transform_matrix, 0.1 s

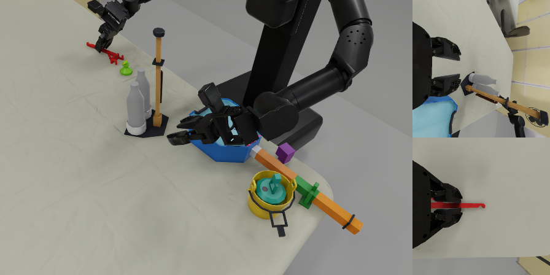R 408 -605 17, 17 -43 -88, -93 -36 -1, 16. L 562 186 191, 29 -77 -57, -94 -35 0, 42. Camera 989 687 865, -52 -46 -72, -75 65 13
right matrix: 0.314 -0.934 0.172 0.408 -0.827 -0.358 -0.433 -0.605 0.466 -0.006 -0.885 0.017; gripper: 0.016
left matrix: 0.201 -0.937 0.285 0.562 -0.537 -0.349 -0.768 0.186 0.819 0.001 -0.573 0.191; gripper: 0.042

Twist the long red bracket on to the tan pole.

right matrix: 0.314 -0.934 0.172 0.407 -0.827 -0.358 -0.433 -0.603 0.466 -0.006 -0.885 0.026; gripper: 0.000
left matrix: 0.201 -0.937 0.285 0.562 -0.538 -0.349 -0.767 0.186 0.819 0.001 -0.574 0.191; gripper: 0.043
